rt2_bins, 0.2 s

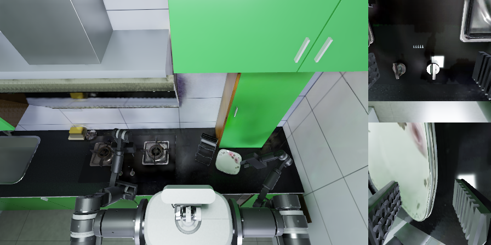R 436 -417 68, 6 63 -77, -24 -74 -63, 45. L 478 420 173, -3 1 -100, 0 -100 -1, 80. Camera -94 2 1419, 56 1 -83, 0 -100 -2

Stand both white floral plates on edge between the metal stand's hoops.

0 129 132 120 133 126 127 113 128 128 128 128 128 128 0
